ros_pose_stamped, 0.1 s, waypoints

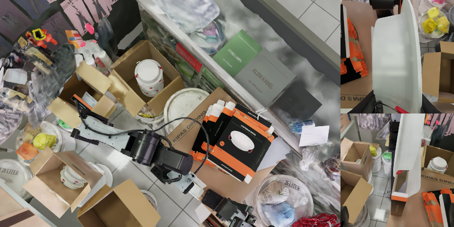R -9 -241 315, 2 89 -46, 100 2 7, 98. L 24 -42 334, -15 -49 -86, -98 19 6, 35. Camera 53 2 1219, 15 9 -98, 52 -85 0
right_pose: {position: {x: -0.0093, y: -0.2414, z: 0.3147}, orientation: {x: -0.585, y: -0.625, z: -0.384, w: 0.347}}
right_gripper: {position: 0.0978}
left_pose: {position: {x: 0.0241, y: -0.0419, z: 0.3343}, orientation: {x: 0.620, y: -0.738, z: 0.145, w: 0.222}}
left_gripper: {position: 0.0349}

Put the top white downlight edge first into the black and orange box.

right_pose: {position: {x: -0.0093, y: -0.2414, z: 0.3146}, orientation: {x: -0.585, y: -0.623, z: -0.385, w: 0.349}}
right_gripper: {position: 0.0982}
left_pose: {position: {x: 0.0267, y: -0.0366, z: 0.3287}, orientation: {x: 0.621, y: -0.740, z: 0.152, w: 0.207}}
left_gripper: {position: 0.0000}
